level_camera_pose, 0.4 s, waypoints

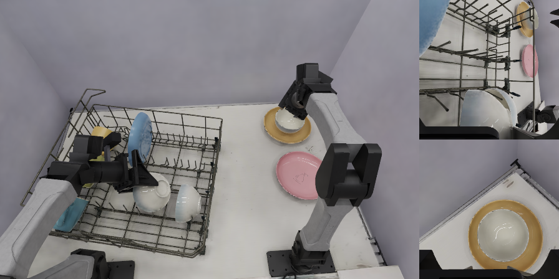R 289 680 596, 17 76 62, 83 22 -51, 48. L -183 671 299, 70 64 33, 69 -72 -9, 61. Camera 844, 0 82 57, 100 0 0
R572670399517576562583522449048 L454668325570564533569428491061

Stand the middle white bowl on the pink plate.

R555668395497581558589529464048 L455653324557575533582448476021
